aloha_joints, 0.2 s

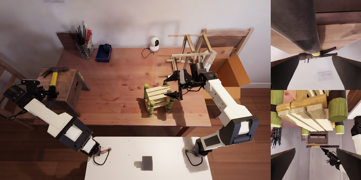R joints 10 85 75 -53 -57 -62, 293 -103 254, 8 88 -48, -100 8 -2, 86. L joints 60 78 76 -47 43 44, 275 536 282, 81 9 -58, -3 99 11, 65. Camera -137 46 931, 52 3 -85, 1 -100 -2
[1.049, 1.356, 1.325, -0.814, 0.746, 0.774, 0.74, 0.175, 1.477, 1.303, -0.924, -0.998, -1.076, 0.98]

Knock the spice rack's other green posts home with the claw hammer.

[1.126, 1.362, 1.491, -1.042, 0.808, 0.866, 0.75, 0.175, 1.477, 1.303, -0.924, -0.998, -1.076, 0.98]
